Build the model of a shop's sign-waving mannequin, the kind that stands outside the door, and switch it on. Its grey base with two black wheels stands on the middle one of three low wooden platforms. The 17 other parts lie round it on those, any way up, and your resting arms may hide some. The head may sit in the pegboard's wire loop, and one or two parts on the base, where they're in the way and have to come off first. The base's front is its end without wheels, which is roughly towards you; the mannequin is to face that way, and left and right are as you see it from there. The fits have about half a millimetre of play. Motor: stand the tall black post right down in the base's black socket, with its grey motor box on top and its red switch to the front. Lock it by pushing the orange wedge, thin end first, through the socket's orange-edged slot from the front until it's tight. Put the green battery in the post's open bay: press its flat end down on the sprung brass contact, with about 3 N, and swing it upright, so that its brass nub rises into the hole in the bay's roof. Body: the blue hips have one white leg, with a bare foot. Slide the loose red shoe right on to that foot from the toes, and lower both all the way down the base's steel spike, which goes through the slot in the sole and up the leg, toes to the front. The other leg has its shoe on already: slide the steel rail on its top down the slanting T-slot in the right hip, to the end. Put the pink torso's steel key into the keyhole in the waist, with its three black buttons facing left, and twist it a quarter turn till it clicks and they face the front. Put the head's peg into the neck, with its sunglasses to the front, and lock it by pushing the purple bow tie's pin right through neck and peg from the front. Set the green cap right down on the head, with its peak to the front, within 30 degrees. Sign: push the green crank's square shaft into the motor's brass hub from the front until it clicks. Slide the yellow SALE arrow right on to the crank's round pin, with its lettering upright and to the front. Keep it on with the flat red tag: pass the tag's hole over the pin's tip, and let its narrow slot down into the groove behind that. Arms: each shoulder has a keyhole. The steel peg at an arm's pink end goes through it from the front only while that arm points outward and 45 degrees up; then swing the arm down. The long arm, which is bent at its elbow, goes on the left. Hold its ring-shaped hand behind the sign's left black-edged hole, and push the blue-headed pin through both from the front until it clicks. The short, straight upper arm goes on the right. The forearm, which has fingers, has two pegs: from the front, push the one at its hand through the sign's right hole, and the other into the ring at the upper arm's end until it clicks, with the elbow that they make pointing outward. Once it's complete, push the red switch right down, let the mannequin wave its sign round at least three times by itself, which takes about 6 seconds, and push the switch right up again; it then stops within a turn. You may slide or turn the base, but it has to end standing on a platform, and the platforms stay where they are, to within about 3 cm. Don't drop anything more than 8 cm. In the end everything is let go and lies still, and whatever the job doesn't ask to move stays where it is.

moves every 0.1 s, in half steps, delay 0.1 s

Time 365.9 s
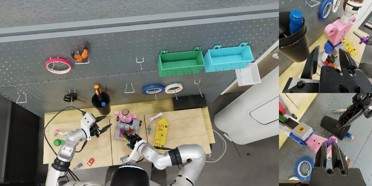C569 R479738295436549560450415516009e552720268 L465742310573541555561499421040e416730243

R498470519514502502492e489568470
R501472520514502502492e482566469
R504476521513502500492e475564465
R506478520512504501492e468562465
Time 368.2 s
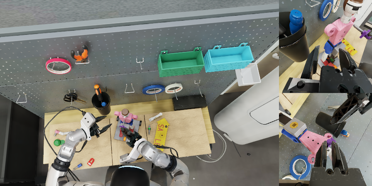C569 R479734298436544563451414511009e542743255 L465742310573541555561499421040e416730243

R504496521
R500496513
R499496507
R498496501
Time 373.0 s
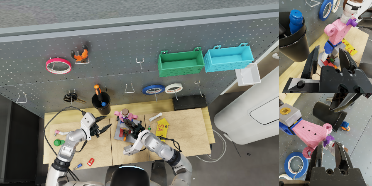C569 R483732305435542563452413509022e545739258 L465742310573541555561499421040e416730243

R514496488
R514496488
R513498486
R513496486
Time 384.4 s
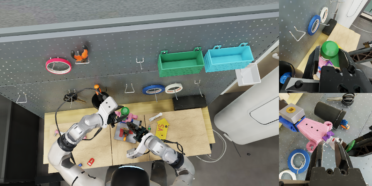C569 R486731302435543563452413509022e548740256 L485720314573552544550502414036e423709267

L501480506502500495490
L501480506
L501480506504500495490
L501478506504498495490
L501478506504498495490
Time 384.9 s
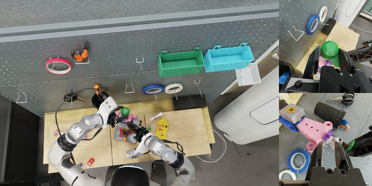C569 R486731302435543563452413509022e548740256 L485720314573553543550501413036e423709267

L502478508503498494490
L500478509505498493490
L502476508506498495490
L502476508506498495490
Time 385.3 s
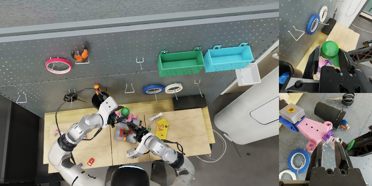C569 R486731302435543563452413509022e548740256 L485720314573553543550501413036e423709267

L500476509504498495490
L499476507503498494490
L501476506503498494490
L501478506503500494490
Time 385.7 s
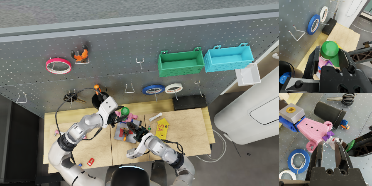C569 R486731302435543563452413509022e548740256 L485720314573553543550502413036e423709267

R482514482488490511500 L501478506503500494490
R463530467473478521500 L499478507504498495490
R446536447456468536500 L500478509506498495490
R438532437450464546500 L500478509506498495490
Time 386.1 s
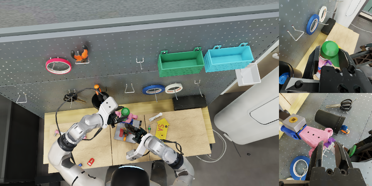C569 R482735298426543551459410517022e546742253 L486720314573553542549501413036e423709267

R440518436445468555500 L500478509506498495490
R446504440445472560500 L499478507503498494490
R458490450444480562500 L499478507503498494490
R467480458445484564500 L499478507503498494490
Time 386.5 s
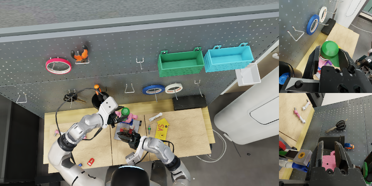C569 R473737289407527527486411543022e543746248 L486720314574553542549501413036e423709267

R477472473446492566500 L500478509504498495490
R487468484446498566500 L500478509504498495490
R499468498446504566500 L499482507504498495490
R507470510445508564500 L500484504
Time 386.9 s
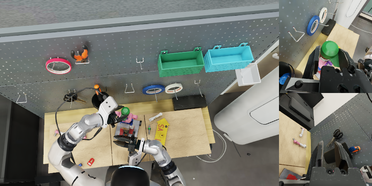C569 R471733286403498522517430569022e538750240 L486719314574552543550501413036e423709267

R518476522445512564500 L500484504
R525482530444516562500 L500484504
R534494539444522561500 L500484504
R541504544444524558500 L498486505
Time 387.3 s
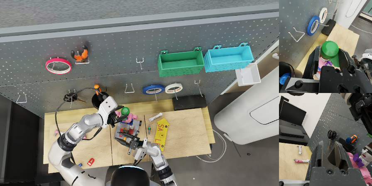C569 R475731292412473538546468583022e533752234 L486719314574552543550501413036e423709267

R535512538452522547500 L499486507
R529514530463518537500 L499486507
R514508513479508520500 L500486504
R504502503489502510500 L500484504
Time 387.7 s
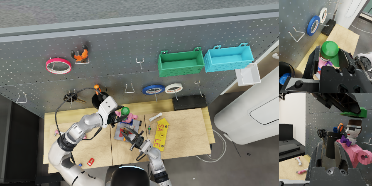C569 R482735298425466557560499580022e529753229 L486719314574552543550501413036e423709267

R495496496 L500484504
R495494494 L500486504
R492492493 L500486504
R492494493 L500484504
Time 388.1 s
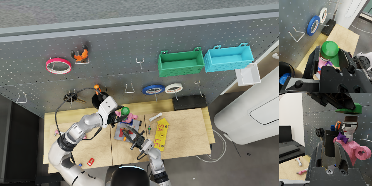C569 R482735298425467558561501579022e529753229 L486719314574552543550501413036e423709267

R492494493 L499484507
R492494493 L498484505
R492492493502496504500 L500484504
R492492493502496504500 L500484504
R494494492 L501484506
R493494495 L500486504
R493494495 L500486504
R493496495 L502484504
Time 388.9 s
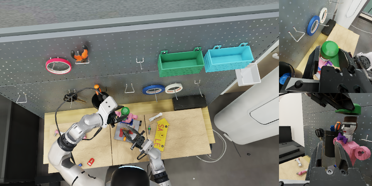C569 R482735298425467558561501579022e529753229 L486719314574552543550501413036e423709267

R493494495 L500484504
R493494495 L500484504
R493494495 L499490507503496494490
R493494495 L496496509503494494490
R493494495 L496496509503494494490
R493492495 L498488505503498494490
R495492494 L500486504504498495490
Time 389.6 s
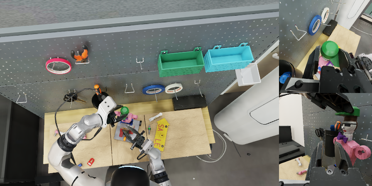C569 R482735298426467558561501579022e529753229 L485721315573551545552500415036e422710266

R495494494 L500486504
R495494494 L499486503
R495496494 L499488503
R495496496 L500488504
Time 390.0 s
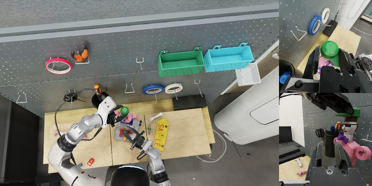C569 R482735298425466557561501579022e529753229 L485721315573551545552501415036e422710266

R495496496 L500486504
R495496496 L498486505
R495496496 L498486505
R495496496 L498486505
R495496496 L500486504
R495496496 L500486504
R495496496 L500488504
R496496497 L498486505
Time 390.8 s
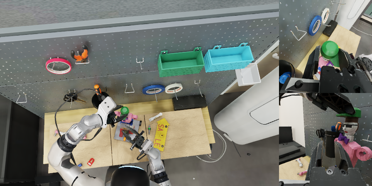C569 R482734298425466557560501580022e528753229 L485721315573550546552501415036e422710266

L498486505
L498486505
L500486504
L500492504
L501500502
hold
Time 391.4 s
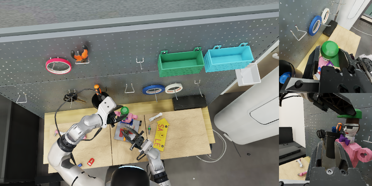C569 R481734298425465556560501580022e528753229 L485721315574550546553500415036e422711266

L503502501
L503502501
hold
L501494502
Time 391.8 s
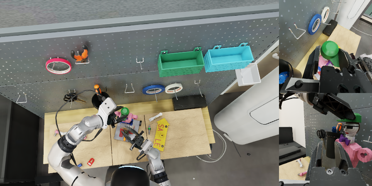C569 R481734298425465556560501580022e528753229 L485723315574550546552500415036e422712265

L499494503
L499494503
L499494503
L499494503
L501494502
L501494502
L501494502
L499494503
L499494503
L499494503
L501494502
L501494502
L501494502501500497514
L501494502501500497510
L492488497502500499509
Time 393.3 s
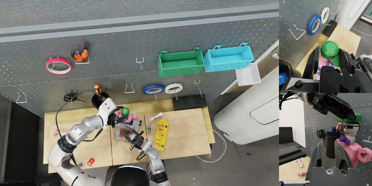C569 R481734298425465556560501580022e528753229 L485723315574550546553500415045e421712265

L485482492
L481482490
L485484488
L487486489
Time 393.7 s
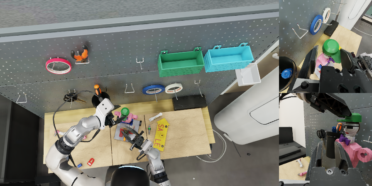C569 R481734298425465556560501580022e528753229 L482721314573550547553502415045e420710263

L488486490
L490486489
L491486491
L495488494
